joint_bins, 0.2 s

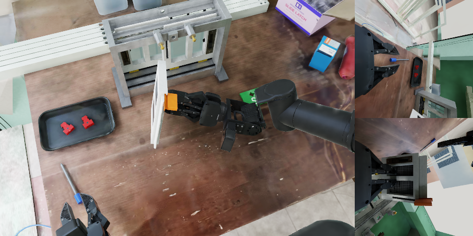R joints -49 -37 80 -55 20 -48 -32, 533 -44 130, 49 86 11, 33 -30 90, 16. L joints -30 65 -93 -130 55 -23 83, 359 243 62, 86 23 -46, 26 -97 0, 37. Camera 155 50 783, 42 -15 -89, -34 -94 0

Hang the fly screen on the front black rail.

142 121 123 104 101 148 136 0 129 128 129 128 128 128 128 84
